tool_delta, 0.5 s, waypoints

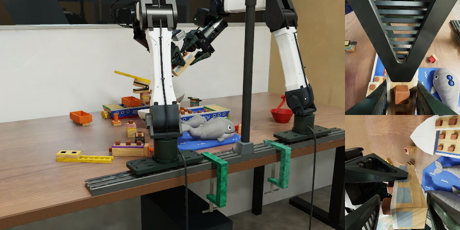R 54 111 1323, -66 65 -37, 58 76 30, 57. L 26 131 1307, 73 57 38, 48 -2 -88, 31. Camera 379, 0 24 97, 100 0 0

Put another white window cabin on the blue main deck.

R498504444498501500499 L498498503500498500488
